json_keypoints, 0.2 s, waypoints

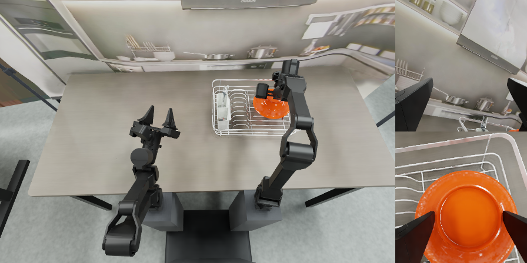R 428 -307 153, 51 -11 -85, -20 -98 0, 73. L 277 170 277, 88 -26 40, -42 -83 38, 85. Camera -163 26 909, 48 2 -88, -1 -100 -2
{"right": {"points": [366.9, -294.2, 255.2, 437.4, -261.4, 152.7, 418.9, -352.1, 152.8]}, "left": {"points": [171.7, 201.5, 228.9, 255.3, 126.4, 296.3, 299.2, 213.6, 256.7]}}

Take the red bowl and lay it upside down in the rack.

{"right": {"points": [366.4, -295.9, 218.9, 433.0, -283.3, 116.4, 422.4, -334.6, 116.6]}, "left": {"points": [171.8, 201.6, 229.1, 255.0, 126.1, 296.7, 299.4, 213.2, 257.0]}}
